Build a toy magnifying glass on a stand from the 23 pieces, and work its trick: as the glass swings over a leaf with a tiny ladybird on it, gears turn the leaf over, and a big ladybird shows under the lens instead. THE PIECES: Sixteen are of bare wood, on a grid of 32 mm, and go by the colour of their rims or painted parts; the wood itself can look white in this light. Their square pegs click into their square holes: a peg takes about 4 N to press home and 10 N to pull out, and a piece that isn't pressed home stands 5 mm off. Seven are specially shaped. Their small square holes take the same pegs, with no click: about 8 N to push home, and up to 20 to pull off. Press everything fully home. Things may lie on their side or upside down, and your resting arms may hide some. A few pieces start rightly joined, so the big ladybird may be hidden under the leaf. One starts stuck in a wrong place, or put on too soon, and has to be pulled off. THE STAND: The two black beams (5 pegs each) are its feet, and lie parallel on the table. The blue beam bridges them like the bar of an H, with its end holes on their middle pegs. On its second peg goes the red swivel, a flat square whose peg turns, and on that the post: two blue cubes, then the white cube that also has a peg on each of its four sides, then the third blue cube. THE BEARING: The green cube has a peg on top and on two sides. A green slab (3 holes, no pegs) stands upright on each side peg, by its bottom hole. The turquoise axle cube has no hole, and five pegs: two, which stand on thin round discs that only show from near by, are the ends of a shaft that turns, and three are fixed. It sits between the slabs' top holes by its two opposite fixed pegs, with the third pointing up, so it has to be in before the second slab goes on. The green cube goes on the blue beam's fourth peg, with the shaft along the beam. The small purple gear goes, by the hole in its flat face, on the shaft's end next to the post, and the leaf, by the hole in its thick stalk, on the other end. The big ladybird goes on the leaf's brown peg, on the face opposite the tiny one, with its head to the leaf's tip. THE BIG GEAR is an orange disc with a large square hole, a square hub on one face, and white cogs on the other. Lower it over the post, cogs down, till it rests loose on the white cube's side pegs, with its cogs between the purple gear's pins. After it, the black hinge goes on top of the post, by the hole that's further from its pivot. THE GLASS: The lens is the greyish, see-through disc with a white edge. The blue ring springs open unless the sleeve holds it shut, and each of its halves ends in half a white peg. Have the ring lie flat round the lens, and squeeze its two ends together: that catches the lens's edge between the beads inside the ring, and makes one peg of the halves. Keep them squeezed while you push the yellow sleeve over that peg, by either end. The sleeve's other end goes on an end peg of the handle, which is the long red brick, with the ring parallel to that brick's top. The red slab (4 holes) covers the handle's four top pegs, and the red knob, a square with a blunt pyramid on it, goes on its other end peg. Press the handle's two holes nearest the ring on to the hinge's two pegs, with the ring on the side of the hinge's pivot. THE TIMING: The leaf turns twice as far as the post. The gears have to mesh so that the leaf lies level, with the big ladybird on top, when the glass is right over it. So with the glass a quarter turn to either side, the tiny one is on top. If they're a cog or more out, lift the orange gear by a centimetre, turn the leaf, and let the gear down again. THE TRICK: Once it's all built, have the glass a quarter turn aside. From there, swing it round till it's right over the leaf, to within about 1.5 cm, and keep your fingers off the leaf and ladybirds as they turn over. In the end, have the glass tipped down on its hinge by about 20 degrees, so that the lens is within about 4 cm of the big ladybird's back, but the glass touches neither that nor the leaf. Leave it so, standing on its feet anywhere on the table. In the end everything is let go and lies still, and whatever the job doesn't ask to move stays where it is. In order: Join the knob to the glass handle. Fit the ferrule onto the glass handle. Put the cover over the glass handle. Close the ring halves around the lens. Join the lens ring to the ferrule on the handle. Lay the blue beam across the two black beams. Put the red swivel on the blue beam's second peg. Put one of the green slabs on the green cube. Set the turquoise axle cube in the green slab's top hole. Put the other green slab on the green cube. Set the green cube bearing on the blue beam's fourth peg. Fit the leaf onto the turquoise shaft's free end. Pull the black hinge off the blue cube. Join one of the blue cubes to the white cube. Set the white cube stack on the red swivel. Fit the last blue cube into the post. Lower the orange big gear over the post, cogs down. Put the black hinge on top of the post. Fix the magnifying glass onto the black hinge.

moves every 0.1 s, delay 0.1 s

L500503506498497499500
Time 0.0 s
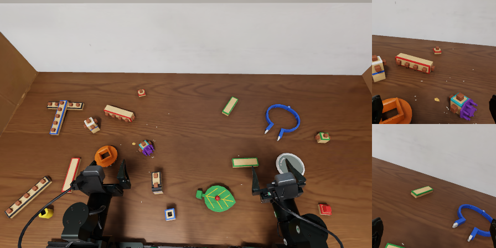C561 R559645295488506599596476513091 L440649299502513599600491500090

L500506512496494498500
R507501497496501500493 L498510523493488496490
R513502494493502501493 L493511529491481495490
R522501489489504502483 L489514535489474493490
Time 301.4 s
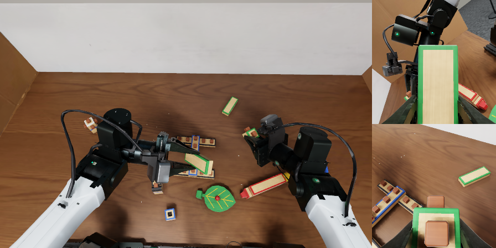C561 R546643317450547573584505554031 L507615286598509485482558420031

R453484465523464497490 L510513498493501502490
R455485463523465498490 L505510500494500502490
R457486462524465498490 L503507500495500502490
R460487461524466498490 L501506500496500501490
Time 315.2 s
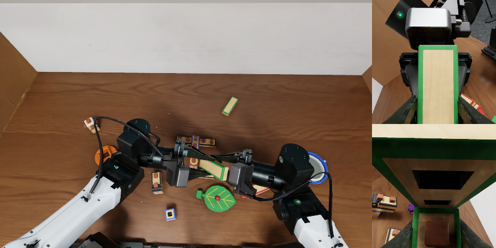C561 R515631291405514530517445582031 L516621284598509483481554418031

R486466476514484505490 L509527503491497507490
R487468475513485505490 L508526502491497507490
R490475481510488504490 L507520501493498505490
R492480485508491503490 L506516501494498504490
R494484488506492502490 L505512501495499503490
R495485489506493502490 L504512501495499503490
R496488491505495502490 L504511501496499503490
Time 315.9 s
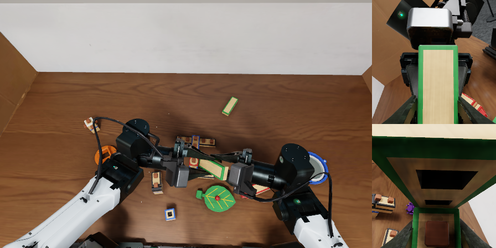C561 R514630291405513530517444581031 L516621284598509484482554418031

R497489493504496502490 L503509501497499502490
R498491494503497501490 L503507500497500502490
R499494496503498501490 L502505500498500502490
R500496497502499501490 L501503500
R501497499501500500490 L501500500500500500490
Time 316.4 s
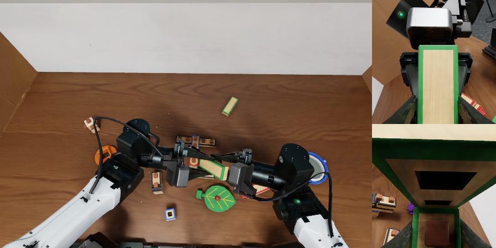C561 R514630291405514530517445582031 L516621284598509484481554418031

R501498499
R501497499
R501497499
R501497499
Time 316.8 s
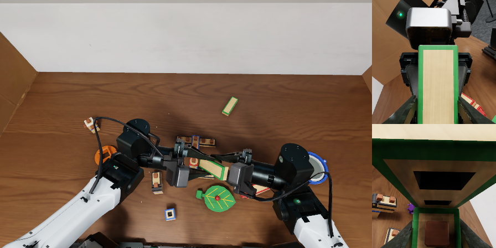C561 R514631291405514529517445582031 L516621284598509484481554418031

R501497499
R501497499
R501497499
R501497499
R501497499
R500497499
R500497499
R500497499
R500497499
R500497499
R500497499502499500526
R500497499502499500526
R500498499502499500521
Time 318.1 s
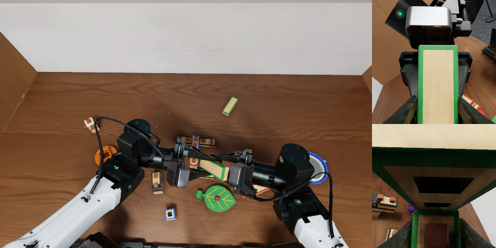C561 R514629291405513529517445581045 L516622284598510484481553417031

R500505501 L498496499
R501508503 L497495497
R501508503498502499500 L498495497
R501508503498502499500 L498495497
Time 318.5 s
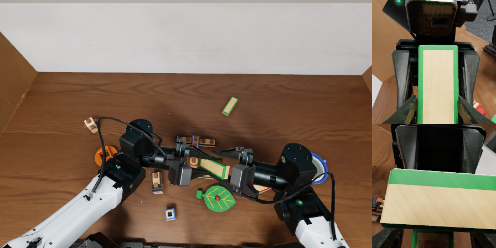C561 R514628290405512527516443580056 L517622285598510485482552417031

R501508504498502499500 L498495497
R501508504498502499500 L498495497
R501508504498502499500 L498495497
R501508504498502499500 L498495497
R501508504498503499500 L498495497
R501508504498502499500 L498495497
R501509503497502499500 L498496497
R501509503497502499500 L499498498
R501508503497502499500 L499499498
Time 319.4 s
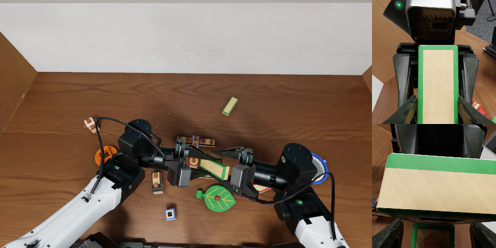C561 R514628290405512527516442580056 L516621285598510485482553417031

R501508503497502499500 L500499498
R501508503498502499500 L500499498
R501508503497502499500
R501508503497502499500
R501508503497502499500
R508499499500502500500
R514490495503501500500
R519489493504500500500
R517489492505498500500
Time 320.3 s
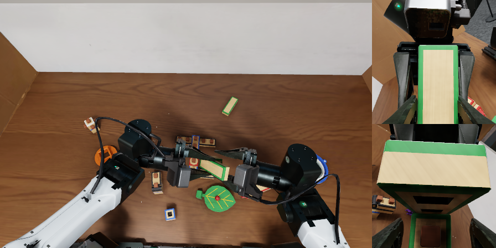C561 R517627289405512529517443580056 L516621284598510484481553417031

R514493493504497500500
R511495493504497500500
R509495494504498500500
R507497495503498501500
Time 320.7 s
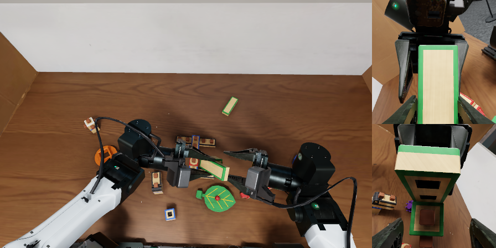C561 R522625288405512529517442580056 L516621284598510484481553417031

R507499495
R507502495500498500500
R507502496
R504499498503498500500
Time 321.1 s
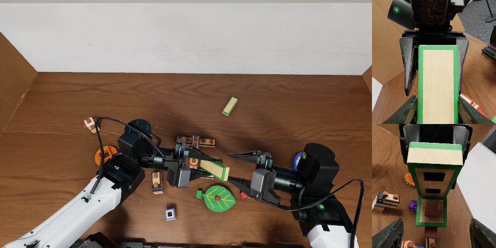C561 R524626286405512528517444581056 L516621284598510484481553417031

R502498499504499500500
hold
hold
hold
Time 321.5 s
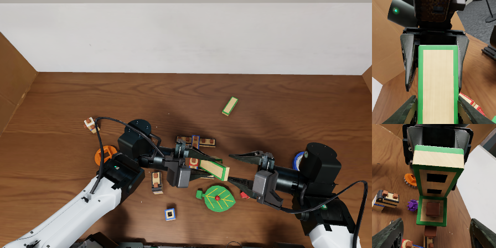C561 R525625286405512528516441579056 L516621284598510484481553417031

R502502501498500501500 L494501500498497500490
R502503502 L488503500496493501490
R502503501 L478506502491487502490
R501503501 L472509507487481503490
L467511510483476503490
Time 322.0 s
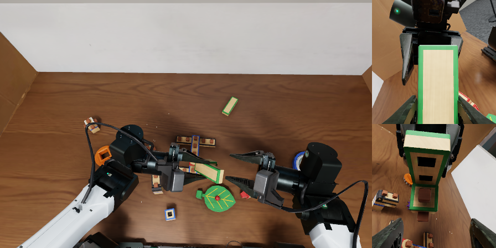C561 R525625286405512528516441579056 L512621282599510489486550415031

L464512512481473503490
R493506500496503499500 L462513514480472503490
R485510499495505497500 L461512515480471503490
R477521504485511495493 L461513515481471503490
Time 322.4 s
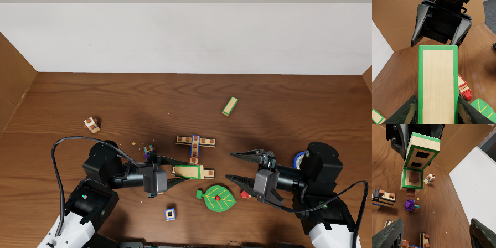C561 R524624287405511528516438577056 L499624283598514512507533406031

R475529510478518494493 L460512514482471503490
R474531521475524493494 L459508515484471503490
R474532529473528492500 L459504515485472503490
R474534532473531491500 L459501515486472503490
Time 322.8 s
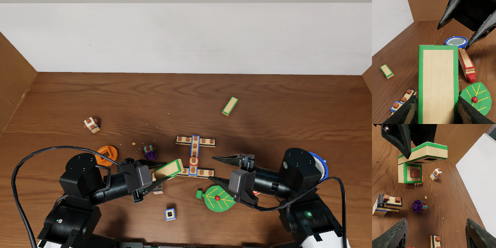C561 R513628287408521533518448583048 L486628285590523536533514407031

R474533535474533490500 L458496515488473503490
R475526536477535490500 L457494514489473503490
R476523536478535490500 L457494513489473504490
R476522534479535490500 L457497513488473505490
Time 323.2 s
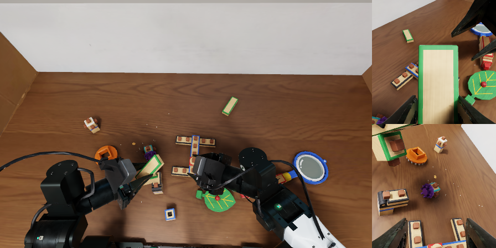C561 R500640293420542543531469590048 L473632287576536554559497419031

R476523532479535491500 L456498514487474505490
R475521530480534491500 L455499513487474505490
R475520529481534492500 L454500512486474505490
R473517527483533493500 L454500510486474506490
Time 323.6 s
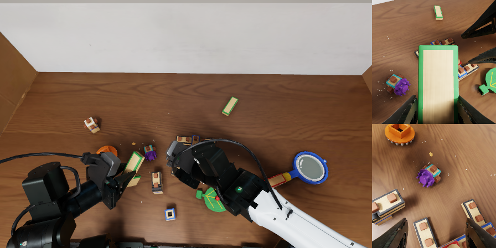C561 R489649301440564548551485584048 L460635289558550564578486440031

R471517525483532493500 L453500510486473507490
R470517524483531494500 L451501510486473507490
R468517524484531494500 L450502508485472506490
R468516522485529495500 L449503507484472506490
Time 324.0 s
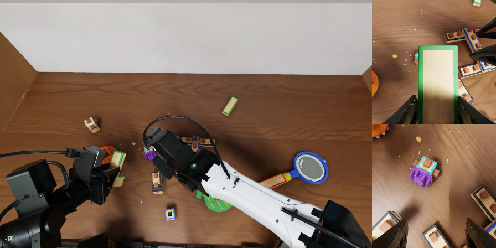C561 R479656308462581545571494570048 L447637290538564567592482465031

R467516520486528495500 L449503506484472506490
R470515518487526496500 L449502506484472507490
R471514516488524496500 L448502505484471507490
R475517514491520497500 L447502504484471507490
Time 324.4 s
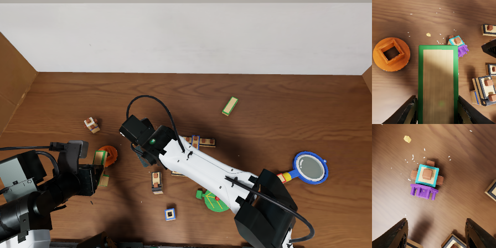C561 R469662314481592534586499551048 L434640292519577561598482494031

R477520513494516498500 L446503503483470507490
R485522509497511499500 L447502502483471507490
R490521506499507500500 L448502502484471507490
R495514502500504500500 L453499501486474507490
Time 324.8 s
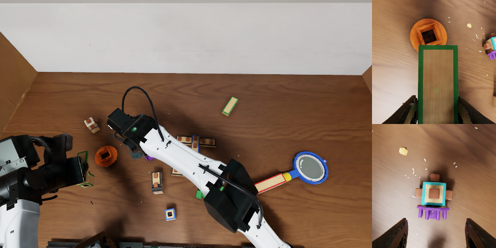C561 R463668319487595529592500539048 L421644293501588547597487523031

R496507502501503500500 L457499501488476507490
R498502500 L466498500491481507490
R498500500502502500500 L472497499493485506490
R498501500 L480495499496489505490
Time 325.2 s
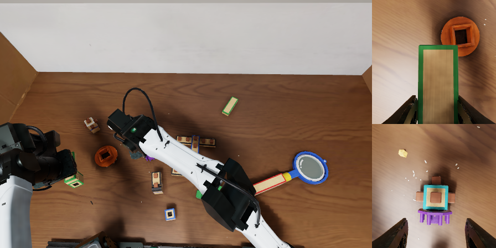C561 R462669319487595529593501537048 L411646293490594534591494542031

L484494501498493505490
R500502499 L487494502499495504490
R500502499 L488494503500496504490
R500502499 L489494503500497504490
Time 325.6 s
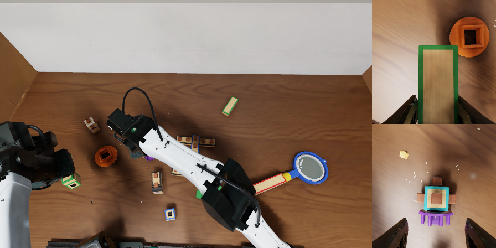C561 R462668319486595530593502537048 L410646293488594531589496546031

R500502499 L489494503500497503490
R500502499 L489494503500497503490
R501502500 L489494503500497503490
R501502500 L490494503500497503490
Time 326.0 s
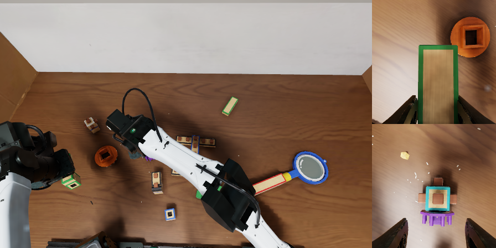C561 R462668319486594530593502536048 L409646292487594531588496547031

R501502500 L490494503500497503490
R501502500 L492495503500498503490
R501502500 L492496502500498503490
R501502500 L492496502500498503490
R501502500 L493496502500498503490
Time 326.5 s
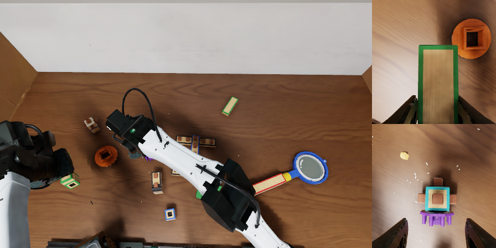C561 R462668319487594531593501536048 L409646293487594531588497547031

R501503500 L493496503500498503490
R501503500 L493496503500498503490
R501502500 L493496503
R501502500 L493496503
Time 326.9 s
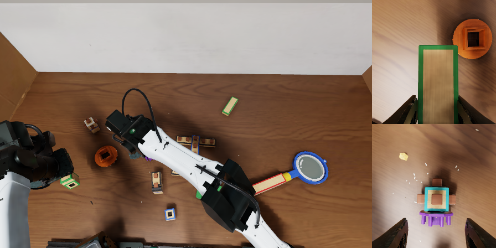C561 R462668319487594531593501536048 L409646293486594531588497548031

R501503500 L494496503
R500502499 L494496503
R501503499 L494496503
R501510501499500499495 L494496503
R501517502499500498495 L494496503
R502524503498500498495 L495496503
R503528503498500497500 L496497502
R505526501497500496500 L498498502
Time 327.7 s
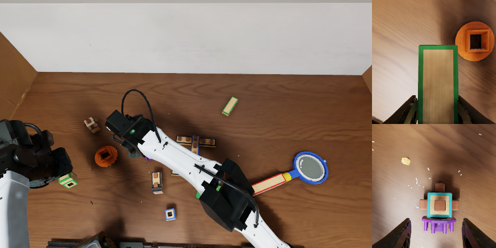C561 R460670321486594532593502536042 L407645293484594531587499549031

R506522502497500497500 L498499502
R506519503498500498500 L499499501
R506518503
R508518503498501497500 L499499501
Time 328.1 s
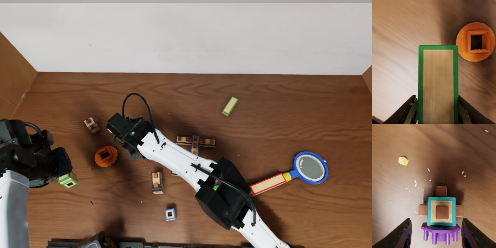C561 R460674321486594532593501536041 L407645293484594530587499549031

R505516504498500498500 L499499502
R502515505
R502513505
R502509505
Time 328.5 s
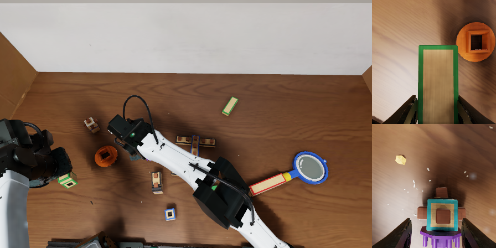C561 R460677321487594531593500536041 L407645293484594530587499549031

R501502505
R501499506
R501499506
R501499506
R501499506
R501499506
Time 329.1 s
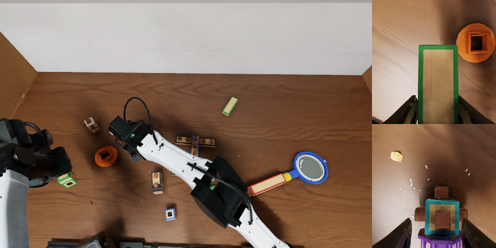C561 R460679321488594531593500536041 L407645293484594531587499549031

R501500505
R501501503
hold
hold
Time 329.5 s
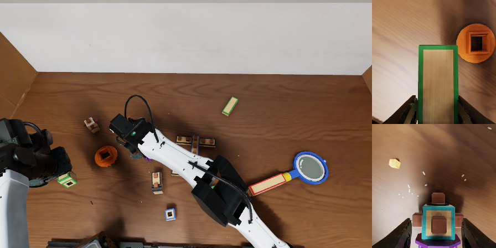C561 R460678323488594531594500535041 L407645293483594531587499549031

hold
hold
R500501498
hold
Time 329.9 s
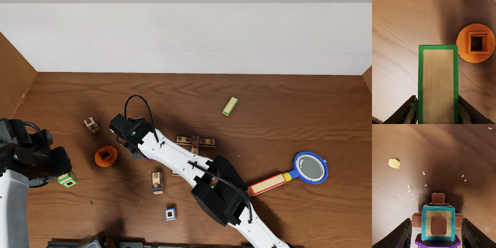C561 R460678323488594531593500536041 L407645293483594531587499549031

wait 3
R501502498
R502504497499499500500
R502504497
R503504497
R503502498
R502500499500500499500
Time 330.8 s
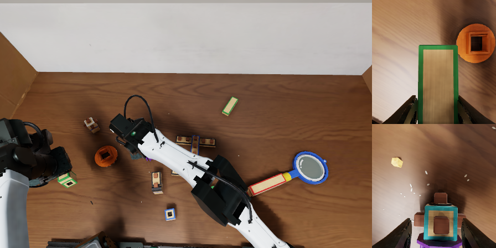C561 R460679322487594530593501537041 L407645293483594531587499549031

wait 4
R504502500500501500500
R506504500
R506504499
R505500499
R500494501
R497491501
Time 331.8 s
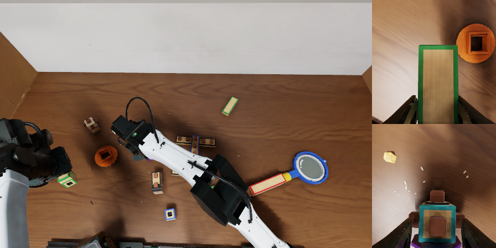C561 R461681322488595529593500536041 L407645293483594531587499549031

R497491501
R496491502
R497494502
R497494502
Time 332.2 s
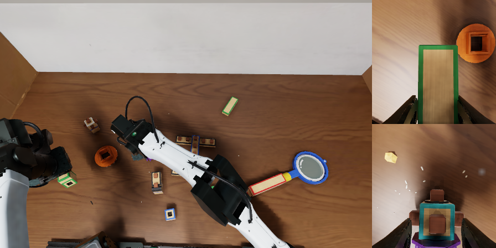C561 R461680322488595529593500536041 L407645293483594531587499549031

R497494502
R497494502
R497495501
R497495501
R497495501
R497495501
R497495501
R497495501
R497495501
R497495501
R498496501
R498496501
R498496501
R498496501502500501460
R498496501502500501460
R498496501501500501484
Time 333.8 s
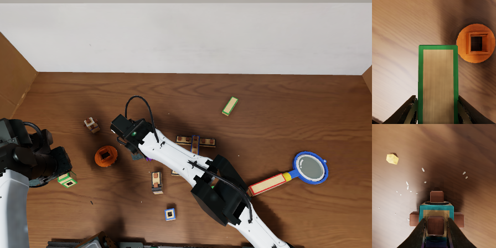C561 R461680322488595530593500536016 L407645293483594531587499549031

R498496501501500501488
R498496501501500501488
R498496501501500501488
R498496501
R498496501
R498496501
R498496501
R498496501
R498496501
R498496501
R498496501
R498497501
R499497500
R499497500
R499497500
R499497500
R499497500
R499497500
R499497500
R499498500
R499497500
R499497500
R498486501 L499499501
R497475501 L498497503
R507472500500500500490 L498497503
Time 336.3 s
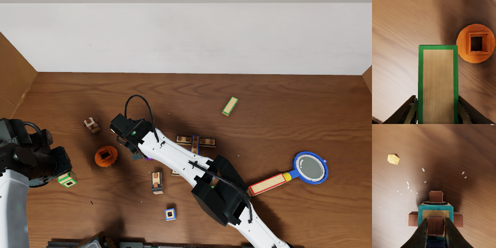C561 R461677322488595530593500536013 L407644294483594531587499549031

R519477499498501499490 L499498501
R541479495493501499490
R557472497491502502490
R565467497489503504490 L511501498501504497490
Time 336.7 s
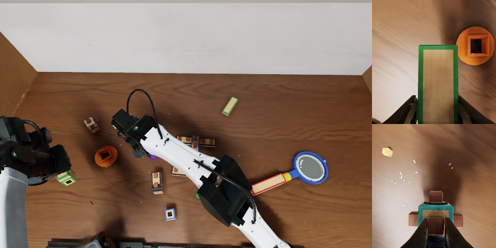C561 R464674321490596527593499536013 L406644294483594531587499549031

R566469493488503505490 L521502495502507495490
R563475486485502506490 L535502493503513491490
R561480481483501506490 L548504490504519486490
R559481478482502508490 L560508489504524482490
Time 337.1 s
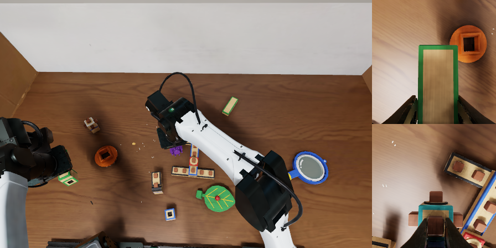C561 R487664322489598517596505529013 L409642294485593534588497547031

R558480476482502509490 L566510490504527479490
R555479471481503512490 L570509490505529478490
R553478469480504514490 L571508489505529477490
R548479463479506516490 L572507488506529476490
